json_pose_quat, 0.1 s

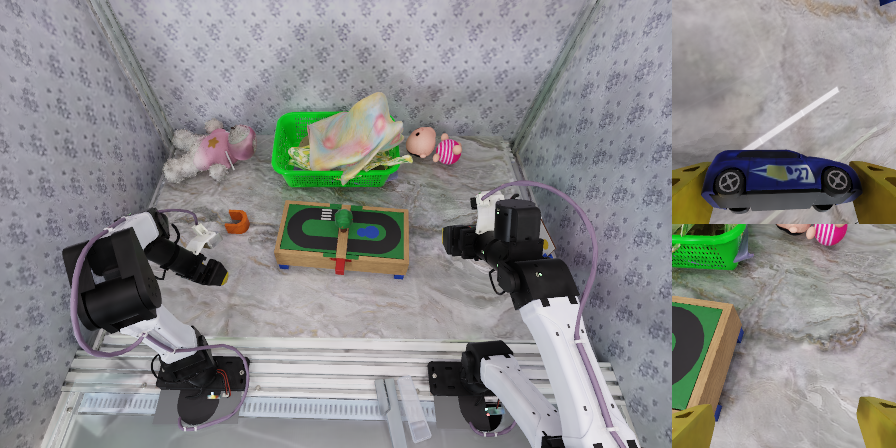R 252 -272 225, 76 8 -64, 11 -99 1, 70. L 218 312 42, 3 -51 -86, -38 -80 46, 67. Camera -171 -8 869, 56 2 -83, 3 -100 -1
{"right": {"position": [0.252, -0.272, 0.225], "rotation": [0.022, -0.904, -0.053, -0.425], "gripper": 0.070}, "left": {"position": [0.218, 0.312, 0.042], "rotation": [0.256, 0.946, -0.185, 0.065], "gripper": 0.067}}

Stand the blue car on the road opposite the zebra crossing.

{"left": {"position": [0.249, 0.312, 0.058], "rotation": [0.270, 0.887, -0.261, 0.269], "gripper": 0.025}}
